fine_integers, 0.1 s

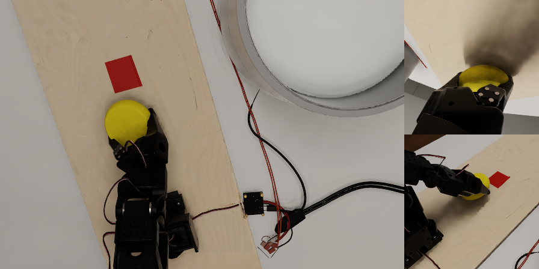R 178 -40 21, 65 -16 -75, -14 93 -33, 66. Camera 252 -160 680, -18 6 -98, -28 -96 -1
17804,-3972,2148,-3254,24196,-3426,6577

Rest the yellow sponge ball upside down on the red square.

17896,-4004,2384,-3272,24327,-3375,5720
